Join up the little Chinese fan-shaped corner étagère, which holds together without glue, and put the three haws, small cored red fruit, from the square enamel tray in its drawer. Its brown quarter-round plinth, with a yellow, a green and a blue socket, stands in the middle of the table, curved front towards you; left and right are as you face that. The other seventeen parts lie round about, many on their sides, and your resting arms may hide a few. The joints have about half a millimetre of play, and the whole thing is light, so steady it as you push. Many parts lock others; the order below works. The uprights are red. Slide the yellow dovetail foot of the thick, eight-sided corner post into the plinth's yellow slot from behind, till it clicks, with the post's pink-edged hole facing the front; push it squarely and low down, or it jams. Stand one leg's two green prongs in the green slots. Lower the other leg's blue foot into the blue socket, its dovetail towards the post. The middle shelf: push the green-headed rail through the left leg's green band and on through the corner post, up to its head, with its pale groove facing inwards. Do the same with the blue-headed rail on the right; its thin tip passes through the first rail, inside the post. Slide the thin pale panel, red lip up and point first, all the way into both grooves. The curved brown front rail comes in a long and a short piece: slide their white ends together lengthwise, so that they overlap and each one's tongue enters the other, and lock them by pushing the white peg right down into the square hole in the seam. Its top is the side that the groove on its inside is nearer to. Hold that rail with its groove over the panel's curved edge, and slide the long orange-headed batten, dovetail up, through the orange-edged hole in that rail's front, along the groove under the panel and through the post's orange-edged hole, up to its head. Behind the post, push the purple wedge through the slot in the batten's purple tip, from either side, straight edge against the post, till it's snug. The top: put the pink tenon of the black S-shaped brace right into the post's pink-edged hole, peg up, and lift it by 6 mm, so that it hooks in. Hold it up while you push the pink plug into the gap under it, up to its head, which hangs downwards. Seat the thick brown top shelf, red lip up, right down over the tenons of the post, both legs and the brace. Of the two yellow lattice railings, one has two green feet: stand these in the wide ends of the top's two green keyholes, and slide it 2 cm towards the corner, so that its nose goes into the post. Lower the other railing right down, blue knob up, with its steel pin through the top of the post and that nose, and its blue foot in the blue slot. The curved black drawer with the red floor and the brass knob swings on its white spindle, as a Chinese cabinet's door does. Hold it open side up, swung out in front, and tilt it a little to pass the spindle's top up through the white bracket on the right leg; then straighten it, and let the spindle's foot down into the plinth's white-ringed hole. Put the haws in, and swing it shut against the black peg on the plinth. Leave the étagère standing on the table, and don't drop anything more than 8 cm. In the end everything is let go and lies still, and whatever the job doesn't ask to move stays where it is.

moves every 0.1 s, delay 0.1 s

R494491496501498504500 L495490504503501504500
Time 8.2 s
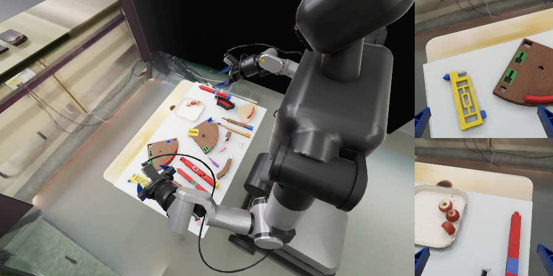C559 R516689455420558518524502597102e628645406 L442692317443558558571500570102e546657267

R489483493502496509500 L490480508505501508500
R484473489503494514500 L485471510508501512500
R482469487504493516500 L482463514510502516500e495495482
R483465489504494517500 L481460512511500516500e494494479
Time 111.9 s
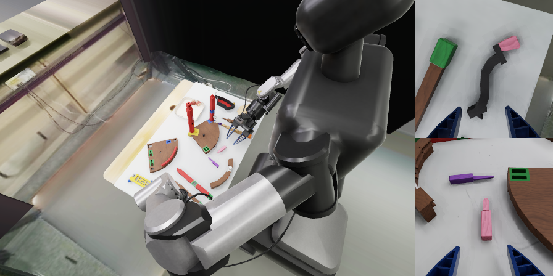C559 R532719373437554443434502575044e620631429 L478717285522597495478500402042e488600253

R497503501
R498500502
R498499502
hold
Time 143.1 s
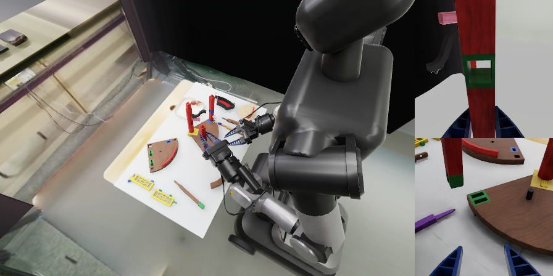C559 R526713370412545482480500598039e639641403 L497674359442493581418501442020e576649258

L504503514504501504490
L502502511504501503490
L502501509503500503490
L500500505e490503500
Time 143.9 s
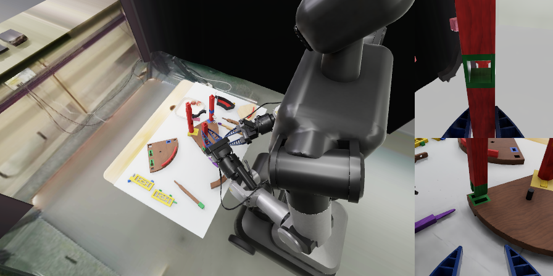C559 R526713370412545482480500598039e639641403 L499677365444485581418500443020e571653263

L500504500
Le493501497
Le494501496
hold
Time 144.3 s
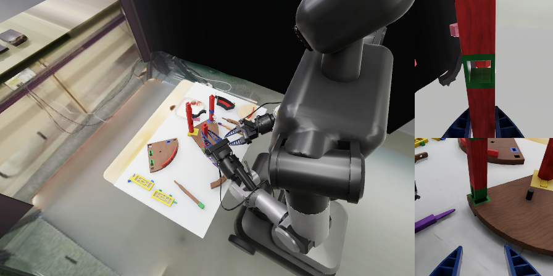C559 R526713370412545482480500598039e639641403 L498679365443485581418500443020e570654263

hold
hold
L500501500
L500502500500500499490
L500504500
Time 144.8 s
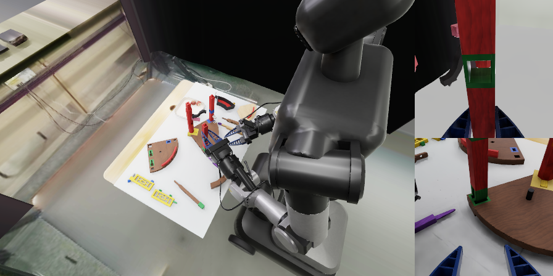C559 R526713370412545482480500598039e639641403 L499679365444485581418500443020e569654263

L500505500
L500506500e490502497
L499503500e490501496
hold
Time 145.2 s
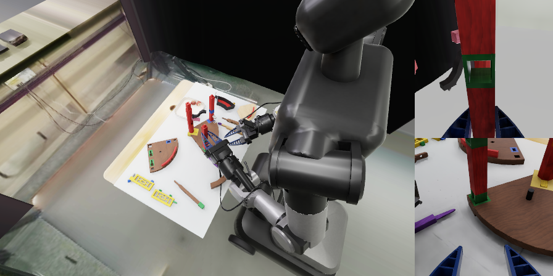C559 R526713370412545482480500598039e639641403 L498681365443485581418500442020e567654263

hold
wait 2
L501503500
L501506500
L500507500
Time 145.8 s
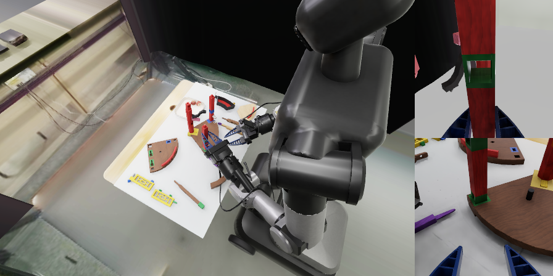C559 R526713370412545482480500598039e639641403 L499682364444485581418500443020e566654262

L499506500
L499505500e492501499
L499505500e491501498
L501505501
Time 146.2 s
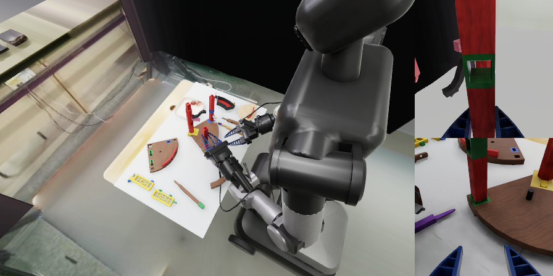C559 R526713370412545482480500598039e639641403 L499684364443485581418500443020e564655263

L500503500
hold
hold
hold
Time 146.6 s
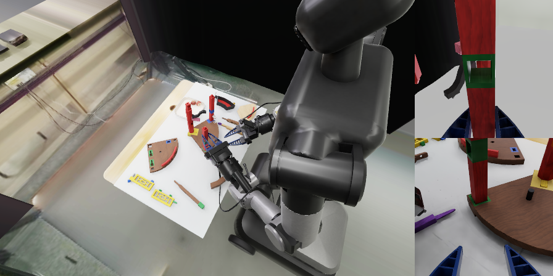C559 R526713370412545482480500598039e639641403 L499685365444485581418500443020e563655263

L500501500499500500514
L500501500499500500514
L500501500500500500512
hold
hold
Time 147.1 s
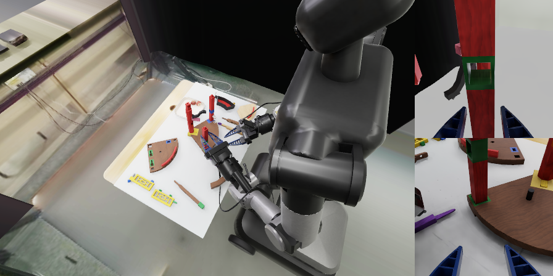C559 R526713370412545482480500598039e639641403 L499686365444485581418500443033e563655263

hold
hold
L508501488
L517503475
L517506476
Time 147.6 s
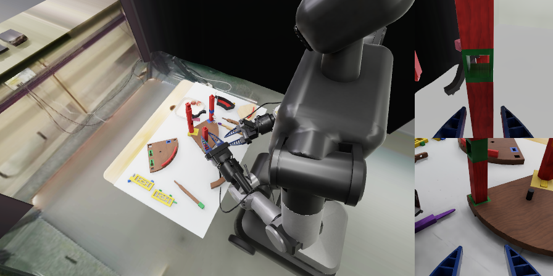C559 R526713370412545482480500598039e639641403 L500685362444484581418500443033e564654261

L511492484495499502517
L508477486491497504517
L509471474487496506509
L510469464484495508500e529464461
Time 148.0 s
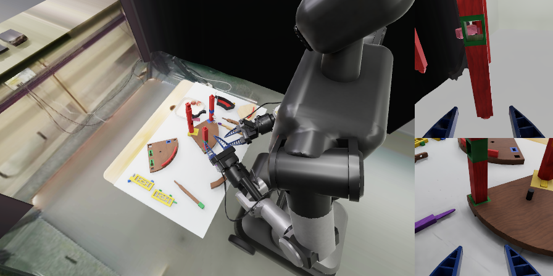C559 R526713370412545482480500598039e639641403 L505680355442489581419492441049e571648253

L508478461485496507500e524464464
L506487463488497505500
L504492466488497505500
L503496466488498505500
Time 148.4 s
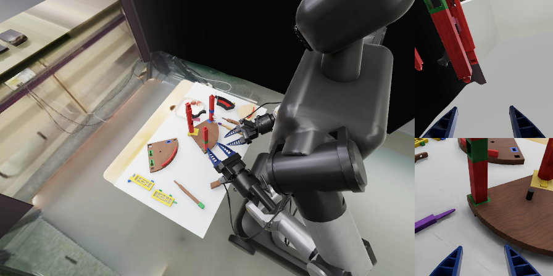C559 R526713370412545482480500598039e639641403 L508671340438499579425472441050e580635240

L503500463487498505500
L502502462487498505500
L501506463488498505500
L500509463488499505500
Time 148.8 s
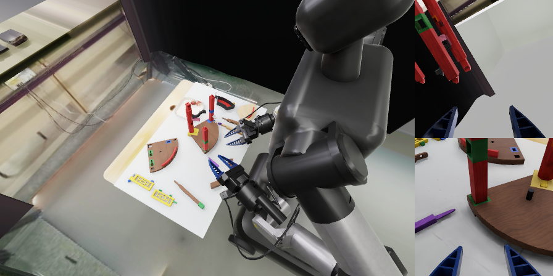C559 R526713370412545482480500598039e639641403 L508671326436507576429457444050e585624233

L500511463488499505500
L500514464488499505500
L499517466488499504500
L499513476491500503500
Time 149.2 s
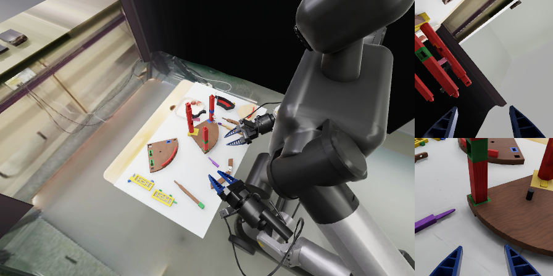C559 R526713370412545482480500598039e639641403 L508676312434515574433444451050e587617230

L500505489481504518500
L501501497469508533500
L500500498465508538500
L499500498465508538500
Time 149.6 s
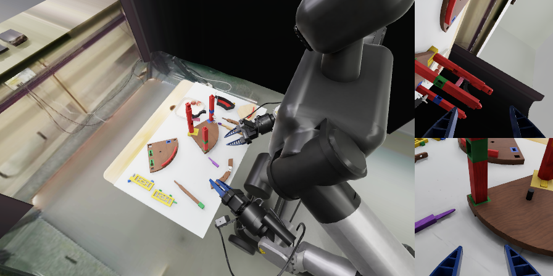C559 R526713370412545482480500598039e639641403 L508678308434517573456413481050e590616232

L499500498465509538500e513503513
L499500498465509538500e512503514
L499500499466509538500
L499500498466509538500
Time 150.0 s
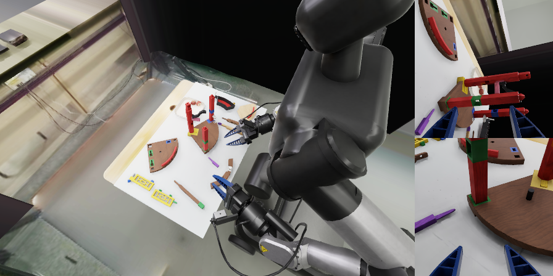C559 R526713370412545482480500598039e639641403 L508678308434518573512406533050e596618239

L499500498466508538500
L500500497465508538500
L498509485475505524500e502501503
L496518473486501509500e493499489
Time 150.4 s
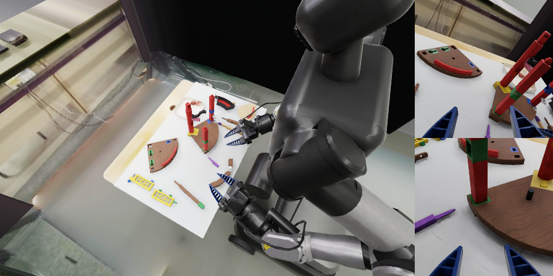C559 R526713370412545482480500598039e639641403 L508679307434518573558451565050e601620247

L497517478492500502500
L497517482492500502500
L496523479490500504500
L495528475488500504500
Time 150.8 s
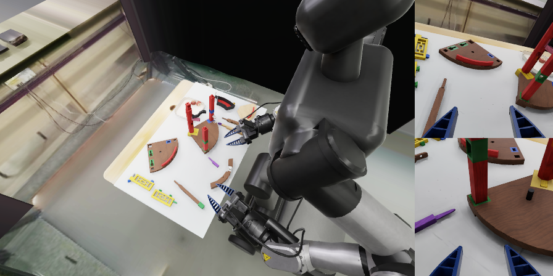C559 R526713370412545482480500598039e639641403 L507686298433524570561465571050e599621245

L496516485493500502500e491503492
L495518489493501502500e489505491
L495528488491502503500
L494534484489501504500
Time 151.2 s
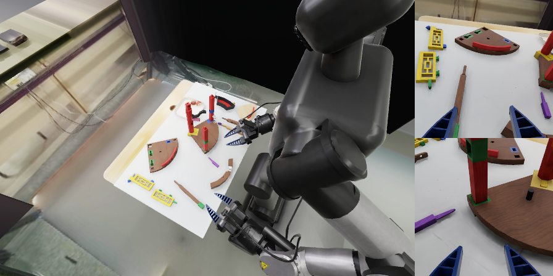C559 R526713370412545482480500598039e639641403 L505695292432530567563476574050e596624243

L495519490493500502500
L495520495494500502500e491508498
L494526496492501503500
L495528497493501501500
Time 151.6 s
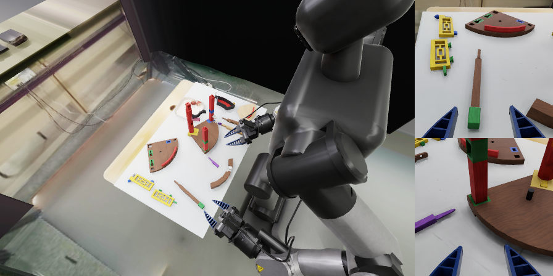C559 R526713370412545482480500598039e639641403 L503706288432535564564488576050e592629244

L495521498494501501500
L497514498496501501500
L497511499496500501500
L497511500496500501500
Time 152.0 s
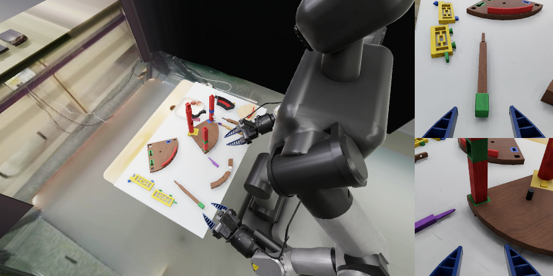C559 R526713370412545482480500598039e639641403 L502713287432539562566494575050e589633245

L498510501497501501500e493504498
L498509500e493503496
L499508500498500500500
L499506501
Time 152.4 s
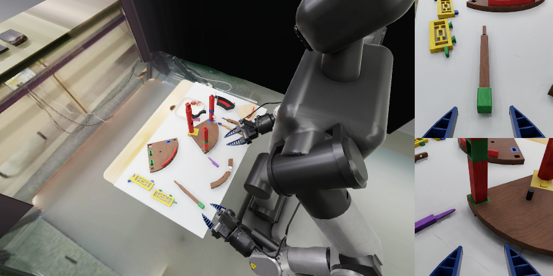C559 R526713370412545482480500598039e639641403 L501717287432540561566498575050e587635245

L499506501498500501500
L499507500
L499505500498501500500e495501496
L499502500e496499495
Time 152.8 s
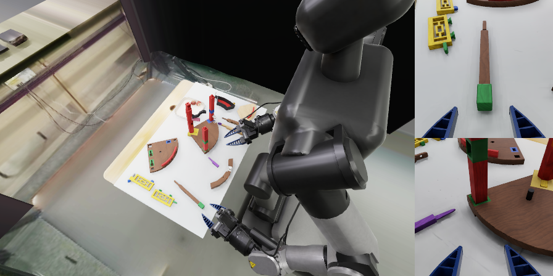C559 R526713370412545482480500598039e639641403 L501720287432541560566500575050e586636246

hold
hold
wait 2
L495505504500500500493
L491510509500500500493
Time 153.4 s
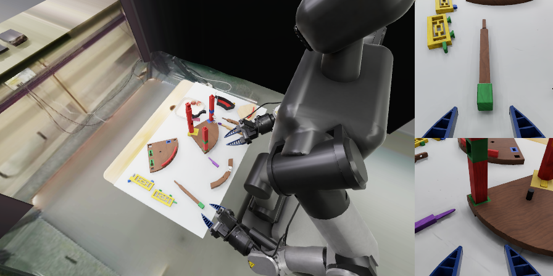C559 R526713370412545482480500598039e639641403 L500720288432542560567501575048e585636245

L490510510500500500495
L492508509
L495505505
L496504504
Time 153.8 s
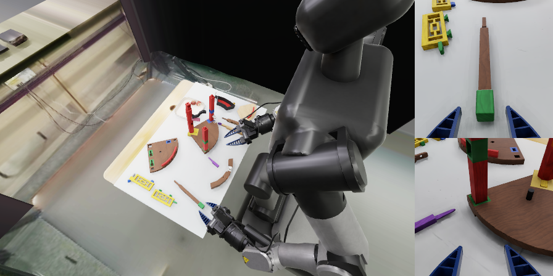C559 R526713370412545482480500598039e639641403 L497723291432542560567501575043e582640246

L497505504
L496505505
L497504504e493503498
L497504503e493502497
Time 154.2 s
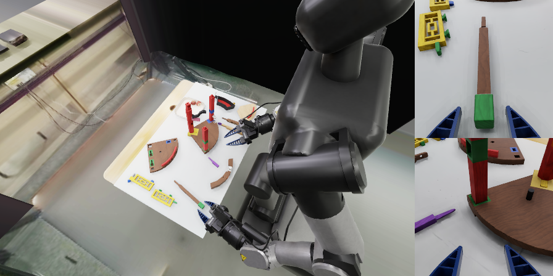C559 R526713370412545482480500598039e639641403 L495725292432542560567501575043e580641247

L497505503
L497503503
L498501501500500500460
L500501500500500500460
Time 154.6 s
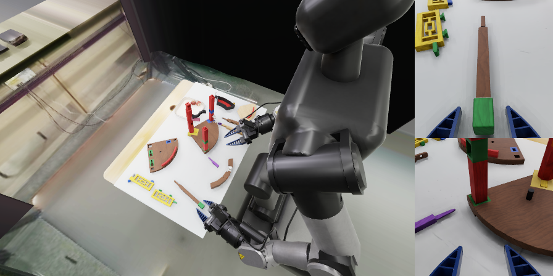C559 R526713370412545482480500598039e639641403 L494726293432542560567501574035e579642247

L500501500500500500473
L500500500500500500484
L500500500500499500484
L500501500500499500484
hold
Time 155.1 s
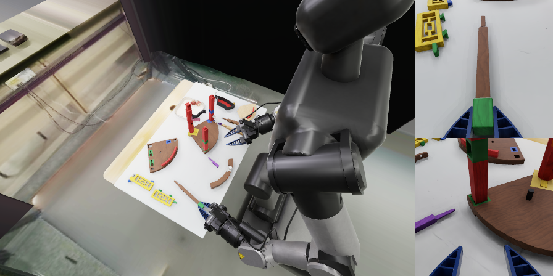C559 R526713370412545482480500598039e639641403 L494726294432542560567501575018e578642247

hold
hold
hold
R503488506503497500461 L500489499
R505476511506493501461 L500478499
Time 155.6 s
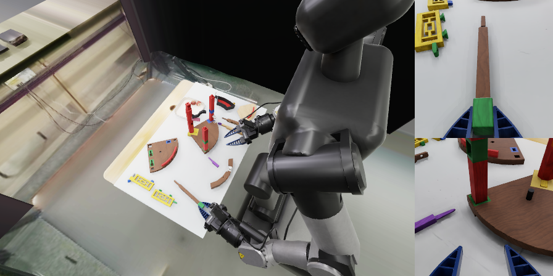C559 R526713370413545482479500598032e638639405 L494726294432542560566501575018e579641246

R504462518509488503476 L506471502500503500490
R504455521511486503500 L511471504500505500490
R501454525513485504500 L524469510500506500490
R499454523512484504500 L534467516500506500490
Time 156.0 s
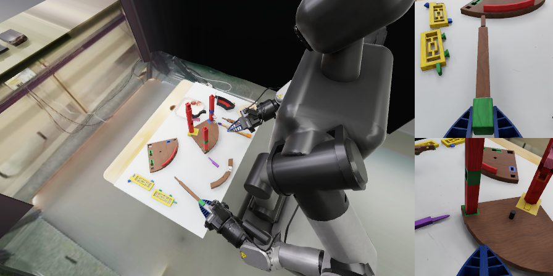C559 R528698378415545474465486593000e636627424 L496714295434541563569501572018e583634241

R497462521510486503500 L536474517500505499490
R494468519510489503500 L533481516500504499490
R495473517509490502500 L530485515500504500490
R494474516508489502500 L529486517500504500490
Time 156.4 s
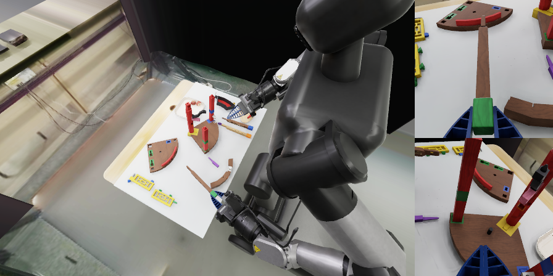C559 R526684386418546465449472582000e632610437 L509705301438542567574501568018e592624239

R491474518508490503500 L530487519501504499490
R490475518509491503500 L530488520501503499490
R490477517509490502500 L528491522500503500490
R489478517508489502500 L526493526501504500490
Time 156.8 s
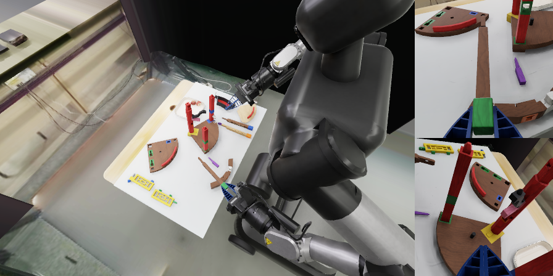C559 R523675393423548459439462570000e629600442 L521700309442542570577501564018e597619241

R488479519508491503500e500491502 L524494526501504499490e505495502
R486479521510490503500 L513500527500505499490
R483479523511487503500 L505505528501506499490
R486484517508492503500 L499502520501504501490
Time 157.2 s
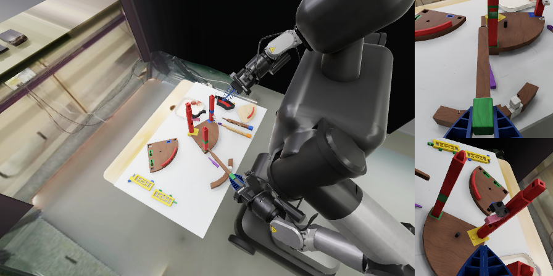C559 R519666399429551452430453554000e627595444 L528700319447542573581500559018e599618242

R483485516508492503500 L497503512
R482485517510488502500 L494505511
R474482522512486504500 L495502508
R473485519512486505500 L499499504
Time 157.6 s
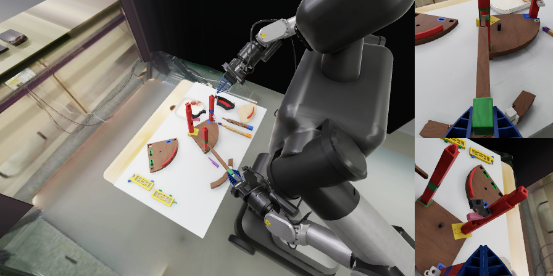C559 R512661406435556449425445535000e621596445 L527701324448542575582500557018e596623242

R472489517512486505500
R473492515512486504500
R473496511511486503500
R472499509511486503500
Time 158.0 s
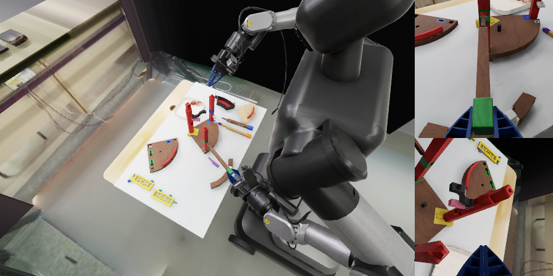C559 R502657412443561446423436509000e609601447 L526701325448542575582500557018e596623242

R473505506511486504500
R473508504512486504500e461514494
R475514500512486503500
R475515496511486503500
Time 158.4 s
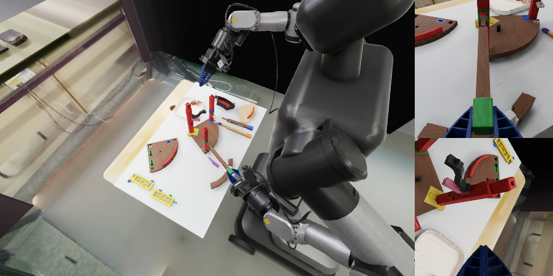C559 R492661415451568446428433481000e594606445 L527701325448541575582500557018e596623242

R478521493511486502500
R478526491511486503500
R481529488510487503500
R485530486509488502500
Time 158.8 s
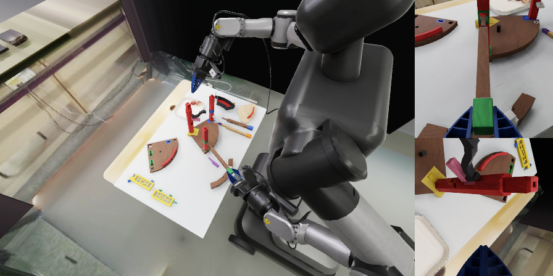C559 R483670412458575449438435456000e580610440 L527701325448541575582500557018e596623242

R490524488507491501500
R491524487506493501500
R491528486507492501500
R492530483507491501500
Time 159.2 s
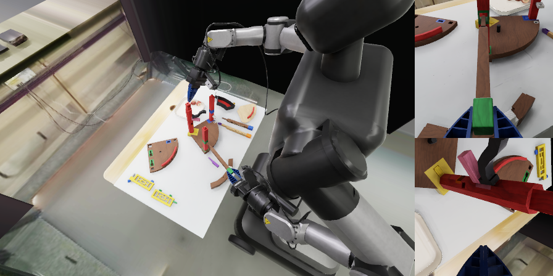C559 R478681407463580452446440441000e572613435 L527701325448541575582500557018e596623242

R495517491504495501500
R497514493503496501500
R497515493503496501500
R497516490503496500500
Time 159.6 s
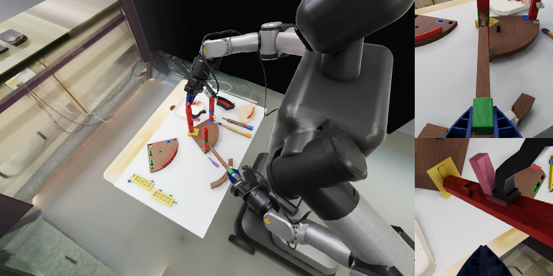C559 R476689403466582454453443433000e567616431 L527701325448541575582500557018e596623242

R498511494502497500500
R500507494
R501506494
R502506493
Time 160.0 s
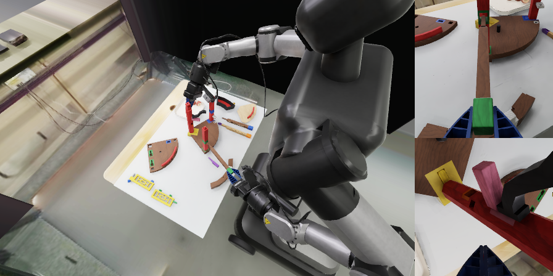C559 R475692400467583455455444430000e565617428 L527701325448541575582500557018e596623242

R502505493
R502504494
R502504494
R502504494
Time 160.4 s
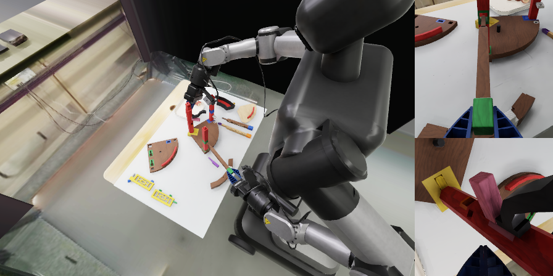C559 R476694397467583455455444430000e565618428 L527701325448541575582500557018e596623242

R502503495
R501502497e503506498
Re502505498
hold
